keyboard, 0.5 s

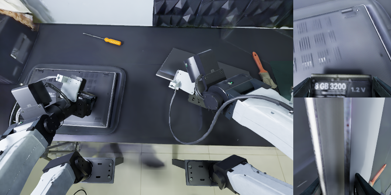R 200 455 224, 27 81 52, 32 -58 75, 33. L -229 495 205, 23 70 68, 95 0 -32, 68. Camera 558, 0 93 37, 100 0 0

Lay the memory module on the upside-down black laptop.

R> a2 f21 s8 i7 l1 x11 L> a34 f22 x10
